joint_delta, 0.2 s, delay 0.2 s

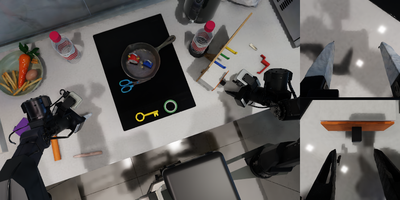R joints -20 89 -15 -31 32 -37, 280 -335 77, 57 32 -76, 48 -88 0, 42. L joints -6 107 -71 15 -26 49, 410 215 105, 27 -48 -83, -86 -50 1, 55. Camera 230 24 906, 15 -6 -99, -38 -93 0

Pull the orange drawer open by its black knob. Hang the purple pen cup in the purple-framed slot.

R500500500500500500499 L569531421608499572505
